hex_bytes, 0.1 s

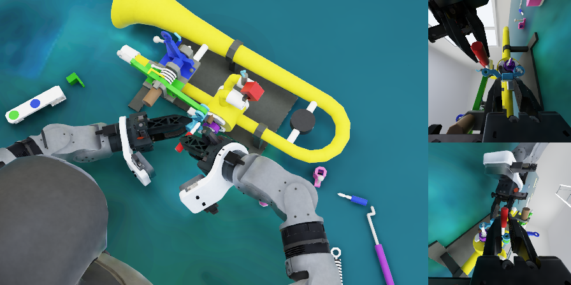R -43 833 318, -68 51 53, -44 -86 26, 10. L -47 870 364, 98 -3 20, 3 100 -3, 17. Camera 949, 0 93 36, 100 0 0

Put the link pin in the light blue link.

7FF8068017F37FB803FFF800800800800800800FFF
